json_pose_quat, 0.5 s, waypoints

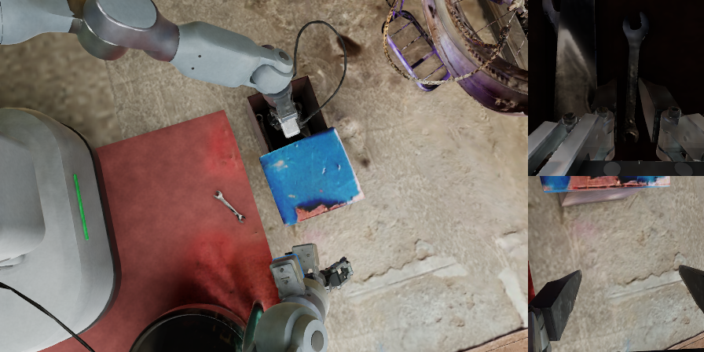R 544 -276 283, 40 20 -89, 92 -3 40, 81. L 591 94 13, 14 -24 -96, -99 -11 -12, 18. Camera 429 -201 1110, 5 17 -98, 96 -27 0
{"right": {"position": [0.544, -0.276, 0.283], "rotation": [0.074, 0.685, 0.692, 0.217], "gripper": 0.081}, "left": {"position": [0.591, 0.094, 0.013], "rotation": [0.044, 0.732, -0.666, 0.135], "gripper": 0.018}}

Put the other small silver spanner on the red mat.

{"left": {"position": [0.590, 0.093, 0.011], "gripper": 0.003}}
